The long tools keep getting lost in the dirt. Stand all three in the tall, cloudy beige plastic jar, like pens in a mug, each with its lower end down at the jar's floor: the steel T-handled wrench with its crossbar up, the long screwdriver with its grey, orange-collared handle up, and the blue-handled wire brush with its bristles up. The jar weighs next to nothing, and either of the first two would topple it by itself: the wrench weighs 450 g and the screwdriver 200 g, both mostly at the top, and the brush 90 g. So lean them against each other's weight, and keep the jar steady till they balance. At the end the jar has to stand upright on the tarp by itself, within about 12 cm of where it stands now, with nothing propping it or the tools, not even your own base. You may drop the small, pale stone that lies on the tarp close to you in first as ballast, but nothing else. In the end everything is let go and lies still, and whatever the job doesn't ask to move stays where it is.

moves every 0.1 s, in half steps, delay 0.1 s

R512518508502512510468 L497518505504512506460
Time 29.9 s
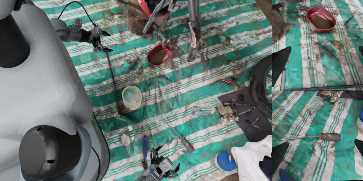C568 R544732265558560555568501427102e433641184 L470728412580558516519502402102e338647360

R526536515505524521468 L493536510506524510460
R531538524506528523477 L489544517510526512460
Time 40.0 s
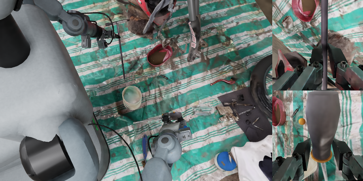C568 R540737312514577562538554425034e492647189 L480723419564569534423553536010e364618422

R439450537512470481490e514462485 L539434457513518482490
R438450536512470481490e516462486 L541434458514518480490
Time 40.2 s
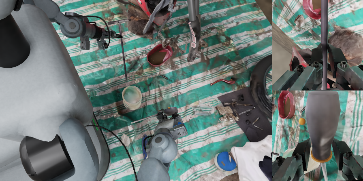C568 R533731317512573568552553433034e494643187 L485716414571562533430556545010e363618421

R436448535511468478490 L540438451514520480490e481514484
R436446535512468479490 L536446446512522484490e476520477
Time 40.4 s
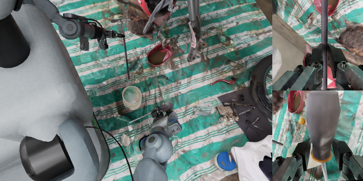C568 R527726320510569571564551442034e495640185 L488710409577556530438557553010e361619419

R432448533512468481490 L535450443512522486490
R434452530512468481490 L538448445512524484490
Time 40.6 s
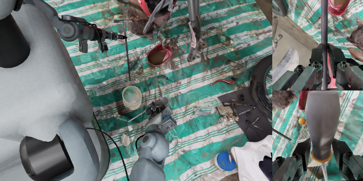C568 R523722322507567574571548449034e495639185 L491707405581552528443557559010e360620418

R434450530512470481490 L536454440510524485490
R438452527512472481490 L533460443509524487490e484524479
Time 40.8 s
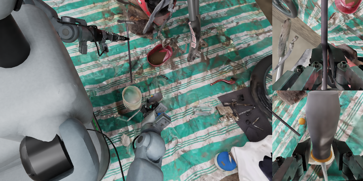C568 R515717326503563578582543462034e496636184 L495702398586546521453557567010e359622417

R455466518510480489490 L522472460506516492490e478524476
R456470516508480488490 L520474465506514492490
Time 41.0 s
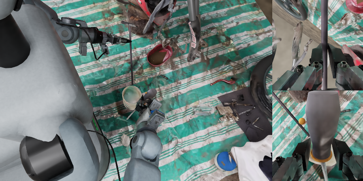C568 R511714328500561579585542468034e496636184 L496701395588545518457557570010e358623416

R450464520509476482490 L527470451509522491490
R457468519509482491490 L521474461506516492490
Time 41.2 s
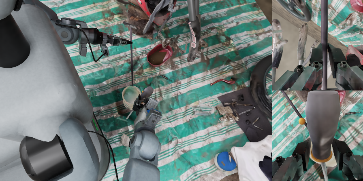C568 R506711330497558581590536477034e496635184 L498699389590542512465555575010e358624415

R458468517510482489490 L521474461506516492490
R451464518512474479490 L527472449509524491490
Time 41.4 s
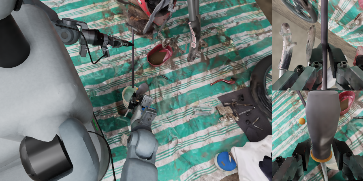C568 R504709331496557582593533482034e497635184 L499698387591541509468554578010e359625415

R435456524514470480490 L530470439509528491490
R436458522514470480490 L528474443509526491490
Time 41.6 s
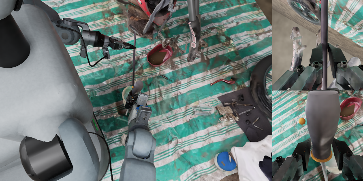C568 R498705333491554584596526494034e497634184 L502695380592539500478552582010e359626416

R439462519515472478490 L527478444509526491490e504524496
R439466519515472478490 L527480449508528493490
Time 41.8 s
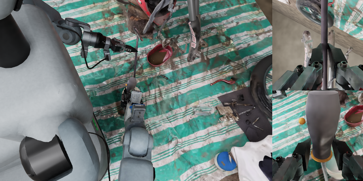C568 R492702335486551585598517505034e497635184 L504694374593537492487550586010e360628416

R440472517514472480490 L527482453510528494490
R442474518515472478490 L527482455510528494490
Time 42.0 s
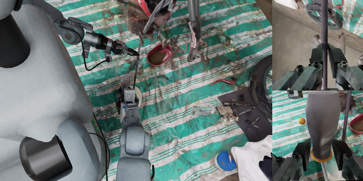C568 R486699336482548586598509516034e498636185 L507693369592536484497547588010e361630416

R444482515513470478490 L526484457510526494490
R444486515514470480490 L524486461510526494490
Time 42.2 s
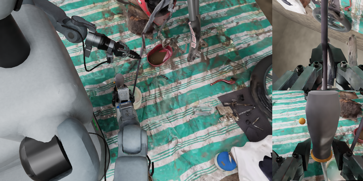C568 R481698337476546585596499527034e498637186 L509692364590536476507544590010e363632416

R451492514515472478490e492530512 L522488464509528495490
R454500511513474478490e492532512 L522490469509528495490
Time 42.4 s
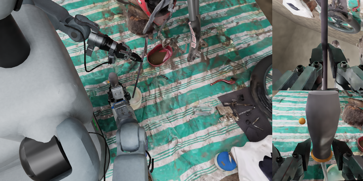C568 R476697339471544585592489537034e498640187 L510692360587536467516541590010e365635417

R460508509512474479490 L521490475509526495490
R461512507513472478490 L518494478510526498490
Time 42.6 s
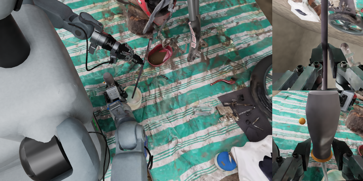C568 R472698339467543584587480545034e497643188 L512692357584537460526538589010e367637417

R479508505506484487490 L514494489506516496490
R484510505505486489490 L514494494504514496490
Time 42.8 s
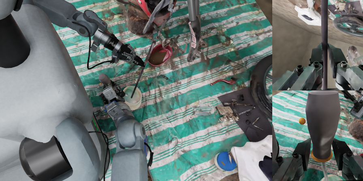C568 R469700340464543583582474550034e498645190 L513692356581538455532536588010e369638418

R484512505510482485490 L510498489505518498490
R483514503509484487490 L510496494505516498490
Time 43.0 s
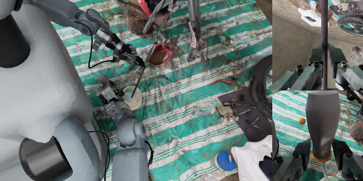C568 R468702340461543581576466555034e498647191 L513693354577539450539534586010e371640418

R490514502505488489490 L508496497504512497490
R490512502506488492490 L506500496504512497490
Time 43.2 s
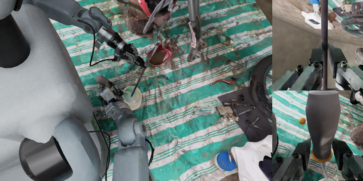C568 R467703340459543580572462558034e498648192 L513694354575540447543532585010e373640419

R492510503506488492490 L506500496504512497490
R495512502504488491490 L507498499504510497490
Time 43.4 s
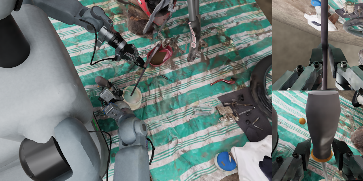C568 R466705340457543580569459559034e499649193 L513694354573540445546531583010e374641419

R495510502506490492490 L507498499503510499490
R495506502504494496490 L505496498501506498490
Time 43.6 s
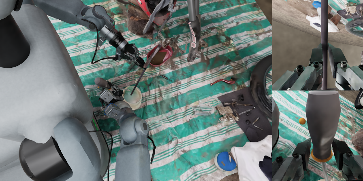C568 R466706341456543579565455561034e499650194 L514695354571541443548530582010e375642419

R496500500 L505492498
R497496501 L504492497
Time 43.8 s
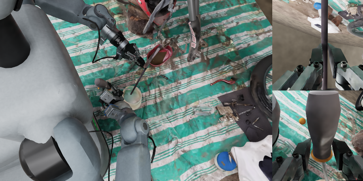C568 R466707340456543579565455561034e499650194 L514695354571541443549530582010e375642420

R496496500 L504492497
R496496500 L504492497
R496496500 L504494497
